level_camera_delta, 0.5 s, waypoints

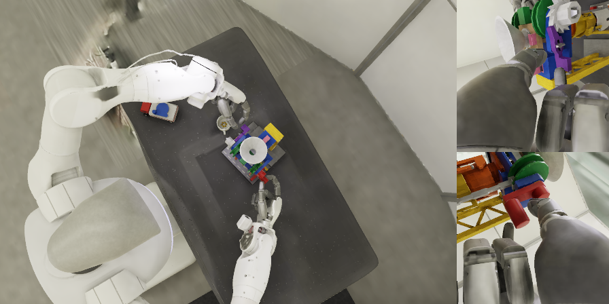R 118 1086 74, -34 -36 87, -52 -69 -50, 33, tips -49 -77 196, -46 -117 196, -23 -77 97, -4 -81 91, 15 -88 82. L 29 995 250, 13 67 -73, 51 59 63, 23, tips -43 81 196, -41 112 195, -21 75 100, -1 76 94, 18 83 84. Camera 1322, 0 99 16, 100 0 0

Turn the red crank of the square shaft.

R497499505500500500497i500501500 L474515517504498498503t500500500i500500500r500500500
